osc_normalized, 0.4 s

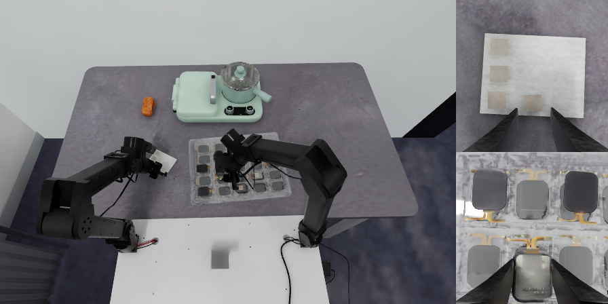R 232 -16 36, -5 42 -90, 100 9 -1, 34. L 274 250 26, 36 -18 -91, -43 -90 1, 30. Camera -145 -11 916, 48 -3 -88, -3 -100 2

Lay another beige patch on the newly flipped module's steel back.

[-0.002, 0.033, -0.046, 0.000, 0.000, 0.000, 0.38, 0.014, -0.010, -0.045, -0.002, 0.009, 0.013, 0.33]
